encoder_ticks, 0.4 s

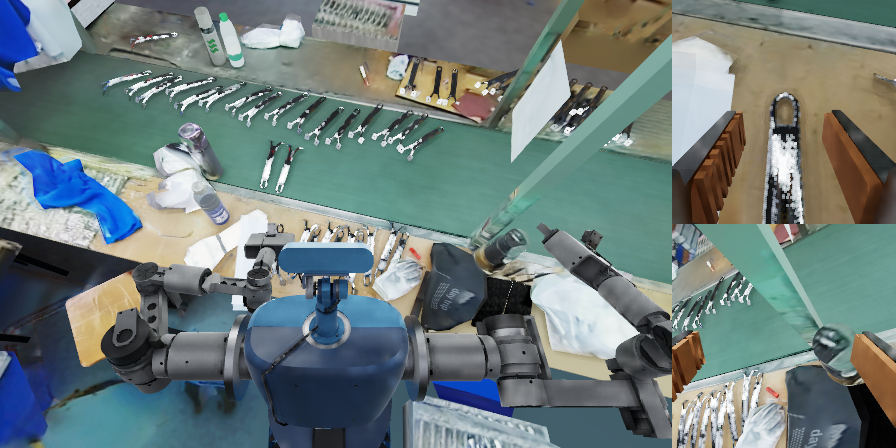R joints 112 -3 -114 102 119 57, 239 -491 412, 79 0 -62, -34 -84 -42, 68. L joints -5 69 -120 -22 99 -94, 389 178 71, 71 2 -71, 2 -100 -1, 35. Camera -26 -15 1078, 40 0 -92, 0 -100 0
3326,2013,753,3207,3407,2691,68,1989,2832,682,1800,3177,981,35

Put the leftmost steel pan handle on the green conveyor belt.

3326,2013,753,3207,3407,2691,68,2156,2838,660,1972,3213,1004,35
